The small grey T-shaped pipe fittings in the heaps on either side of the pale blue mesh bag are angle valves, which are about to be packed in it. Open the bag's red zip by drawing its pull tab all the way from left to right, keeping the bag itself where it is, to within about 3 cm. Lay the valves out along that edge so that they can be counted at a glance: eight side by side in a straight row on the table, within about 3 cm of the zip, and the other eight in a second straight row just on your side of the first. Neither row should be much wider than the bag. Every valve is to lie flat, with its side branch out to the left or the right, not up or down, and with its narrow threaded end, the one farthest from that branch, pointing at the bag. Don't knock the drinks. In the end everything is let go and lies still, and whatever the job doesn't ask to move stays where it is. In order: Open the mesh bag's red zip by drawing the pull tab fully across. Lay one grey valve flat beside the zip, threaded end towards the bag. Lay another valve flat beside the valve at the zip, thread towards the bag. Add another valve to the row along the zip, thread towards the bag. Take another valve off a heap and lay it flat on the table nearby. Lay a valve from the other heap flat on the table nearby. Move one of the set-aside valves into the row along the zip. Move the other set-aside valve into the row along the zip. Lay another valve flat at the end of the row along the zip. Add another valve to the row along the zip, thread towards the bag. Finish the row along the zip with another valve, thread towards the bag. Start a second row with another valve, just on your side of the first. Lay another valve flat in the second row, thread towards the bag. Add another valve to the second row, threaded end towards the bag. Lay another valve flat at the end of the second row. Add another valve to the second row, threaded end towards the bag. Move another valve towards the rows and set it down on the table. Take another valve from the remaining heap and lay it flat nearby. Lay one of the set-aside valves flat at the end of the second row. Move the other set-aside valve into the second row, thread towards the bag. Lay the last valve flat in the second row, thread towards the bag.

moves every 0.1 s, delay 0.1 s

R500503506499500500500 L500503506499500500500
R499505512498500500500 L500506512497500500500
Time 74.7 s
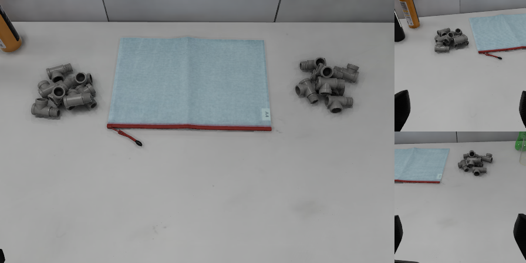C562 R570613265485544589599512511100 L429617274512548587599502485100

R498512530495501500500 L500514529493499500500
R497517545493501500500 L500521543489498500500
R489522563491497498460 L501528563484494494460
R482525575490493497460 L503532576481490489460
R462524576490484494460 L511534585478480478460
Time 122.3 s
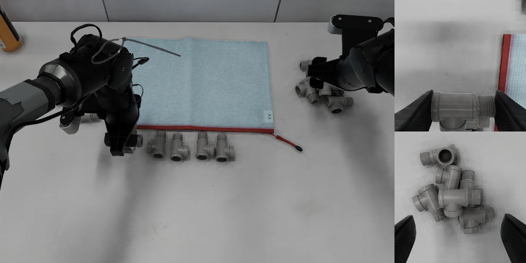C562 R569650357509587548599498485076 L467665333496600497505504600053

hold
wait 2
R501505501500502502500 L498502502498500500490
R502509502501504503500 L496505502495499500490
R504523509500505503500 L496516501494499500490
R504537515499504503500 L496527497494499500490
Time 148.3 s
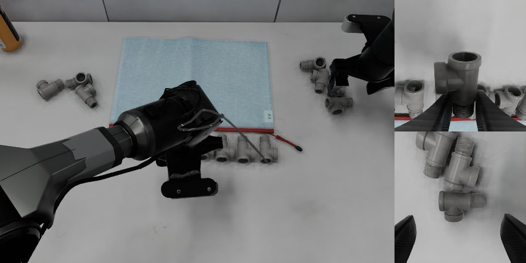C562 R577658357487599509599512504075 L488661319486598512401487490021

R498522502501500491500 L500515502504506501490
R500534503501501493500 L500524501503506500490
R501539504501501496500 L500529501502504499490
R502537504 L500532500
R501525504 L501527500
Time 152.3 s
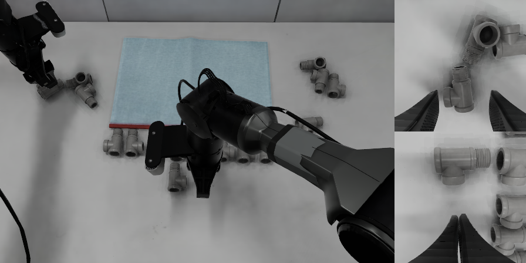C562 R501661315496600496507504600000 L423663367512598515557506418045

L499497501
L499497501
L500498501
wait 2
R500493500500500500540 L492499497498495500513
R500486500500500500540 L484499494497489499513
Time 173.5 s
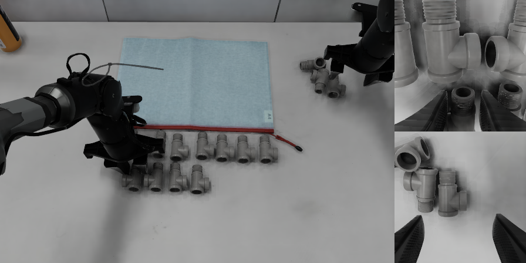C562 R578658363499598519597506475061 L471676319513598488599487498030

R497502502 L489457502499500501500
R497501501 L480457518502497503500
R498500501 L472465533504495505500
L460481551507491507540
L452491563508489508540
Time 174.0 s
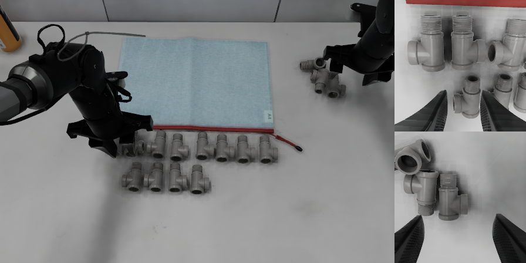C562 R578658364499598519597506476061 L465663327512599491599488501037

L447499569509488509532
L445501571510488509513
L447500569511488508500
L450499567512488507500
L460499552510490506500
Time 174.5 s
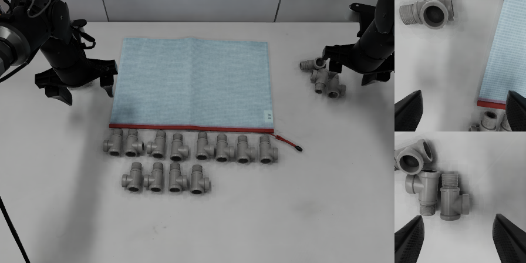C562 R578658364499598520597506476061 L445662357503600508599495516075

L469499538507492505500
L482499520503496503500
L492499508501498502500
L496499501
L496498500
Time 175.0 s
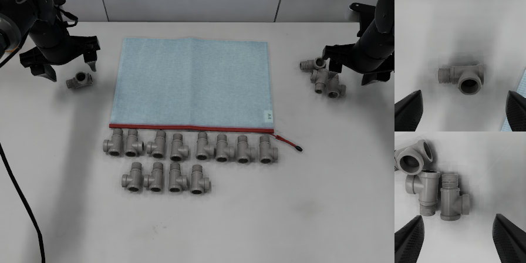C562 R578658364499598520597506476061 L437663370499599516597497523075

L497498500
L497498500
L497498500
hold
hold
hold
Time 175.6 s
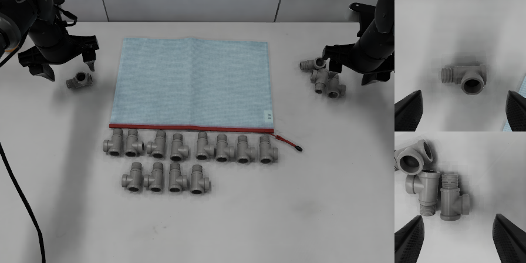C562 R578658364499598520597506476061 L436662370498599516597498524075

hold
R500500500500494500518
R500500500500488500518
R501500501501473501509
R502500502502462501500
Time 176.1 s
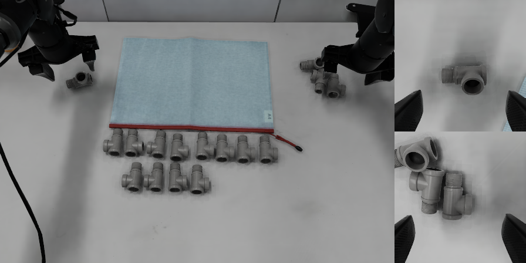C562 R576658364495598519599507490078 L436662370498599516597498524075

R504500503504451500500
R505500503506445500500
R504500503508442500500
R504500502510442501500
R503500501511446501500
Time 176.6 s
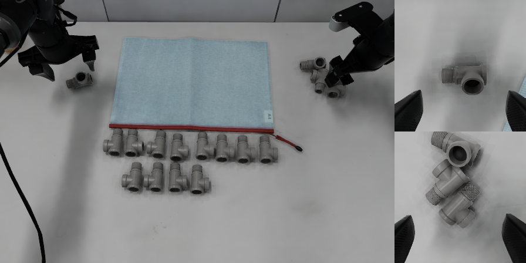C562 R577658367480596519583506555078 L436662370498599516597498524075

R503501500511450501500
R500508501509464500500
R497515502506476501500
R493529504502489501500
R490539507501495501500
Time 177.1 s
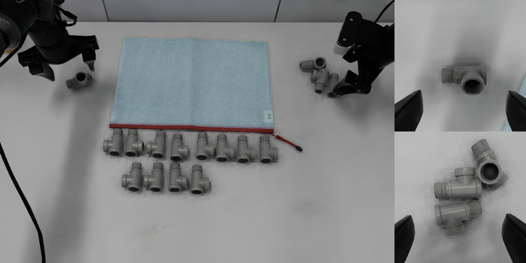C562 R576661367468593516539498592078 L436662370498599516597498524075

R493533508
R493524505
R495512502
R498506501
R499504500
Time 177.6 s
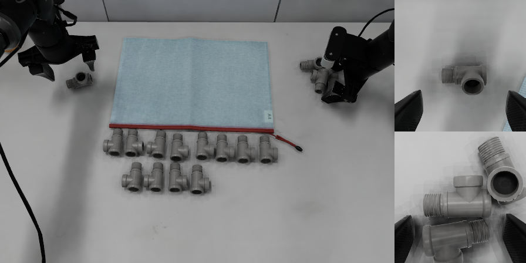C562 R574672370468593516537497593078 L436662370498599516597498524075

R499503499
R500503499500501500460
R500502499500501500460
R499502499499501500460
R499502499499501500460
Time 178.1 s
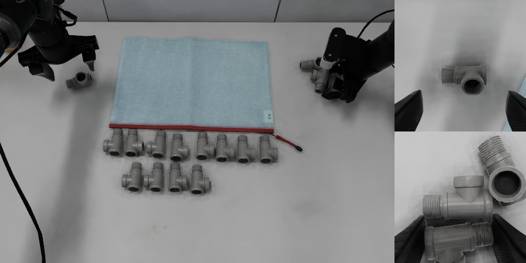C562 R574672370468593516537497593055 L436662370498599516597498524075

R501495498500501500460
R502488498500500500460
R503473495
R504457493
R492455482500499499490
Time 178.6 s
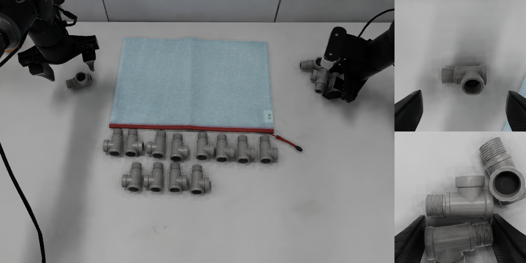C562 R573668369467593516537497593055 L436662370498599516597498524075

R481460473
R461476459499497498490
R446488450498495497490
R438494447500494497490
R437494446501495496490
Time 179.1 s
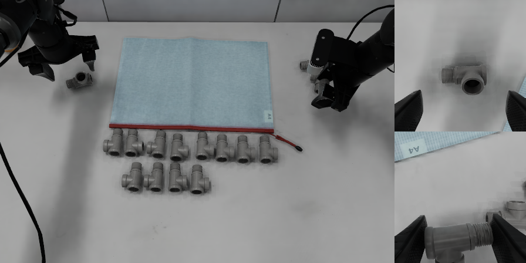C562 R556659351468594510531500595055 L436662370498599516597498524075

R437493447501495497490
R438493447501496497490
R438495447501496497490
R438497447501496497490
R442501451501496497490
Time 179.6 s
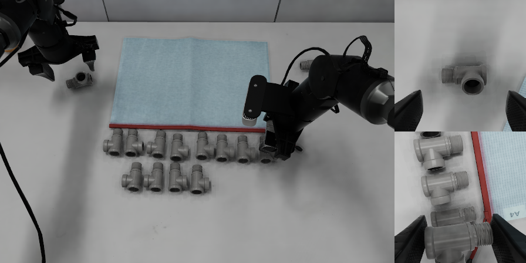C562 R530659330471596506524500597055 L436662370498599516597498524075

R446503455501497498490
R461502468
R474500480502499499490
R488497493
R496496501
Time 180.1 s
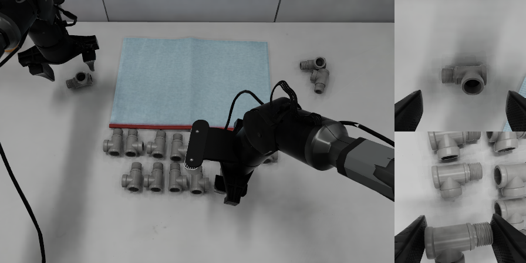C562 R511661313474597504518501598055 L436662370498599516597498524075

R500496504
R501496504
R501496504
R501496504
R501496503
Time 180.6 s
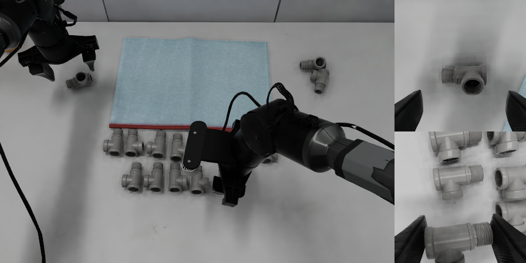C562 R510661313475597504519500598055 L436662370498599516597498524075

R500496502
R500497502
R500498501
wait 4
R498504502501498500490 L498500502500499495500
R497507504501497500490 L496500504500498490500
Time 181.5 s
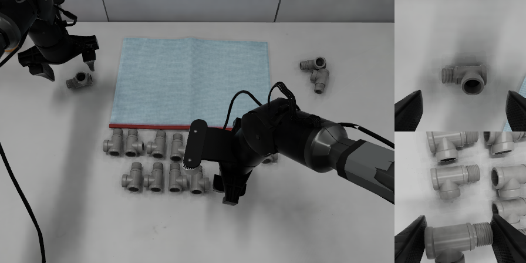C562 R511660314474597506519499598055 L436662370498599516597498524075

R497518504501496500490 L498513505498498490500
R497529503500497500490 L500527505497499492500
R498533501 L504537504496500496500
R500533498 L507540503496501498500
R501525497 L507529504
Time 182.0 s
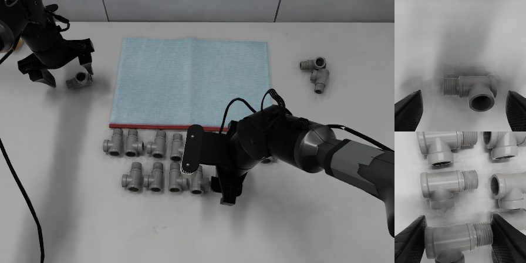C562 R509667316474596507515497599055 L434670371506599512596491528075

R501518497 L507518505
R501512497 L507508505
R501510497 L507504504
R502509496498500499514 L507504503
R502509496498500499507 L507505503
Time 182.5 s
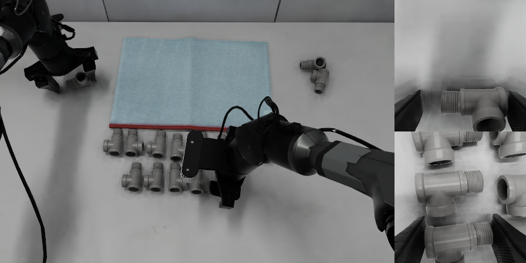C562 R509671316473596508515496599055 L434676371506599510596492528075

R502508496 L507505503501501499460
R502509496 L507505503501501499460
R502501495 L506505501501501499460
R502494494 L504505500500501499460
R504476495 L503496499500501499460
